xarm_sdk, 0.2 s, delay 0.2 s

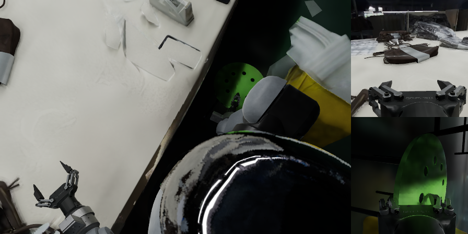R 90 -543 -331, 19 -77 -61, 15 -59 79, 70. L 422 227 172, 95 -13 -28, -14 -99 -2, 102. Camera 76 12 1013, 15 -20 -97, -80 -60 0
right.set_servo_cartesian([89.6, -543.0, -330.9, 127.5, 0.3, 14.1])
right.set_gripper_position(581)
left.set_servo_cartesian([421.8, 226.9, 171.6, -175.0, -73.8, -12.8])
left.set_gripper_position(850)

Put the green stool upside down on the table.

right.set_servo_cartesian([91.7, -550.0, -325.4, 126.8, 0.3, 14.1])
right.set_gripper_position(203)
